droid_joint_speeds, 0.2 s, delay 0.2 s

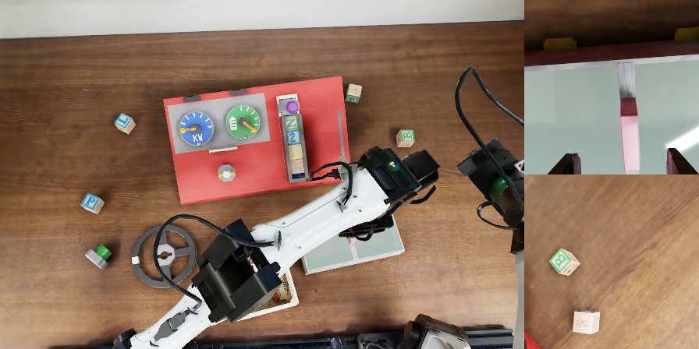R joints -22 62 62 -54 0 32, 270 -359 230, 56 -22 -80, -69 -66 -29, 88. L joints -61 136 129 -84 -2 -65, 230 -147 96, 0 4 -100, 11 -99 -4, 40. Camera 34 36 895, 36 -2 -93, -4 -100 1

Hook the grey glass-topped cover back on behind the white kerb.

[0.00, 0.00, 0.00, 0.00, 0.00, 0.00, 0.11, -0.02, 0.01, -0.06, 0.05, 0.00, -0.08, 0.58]
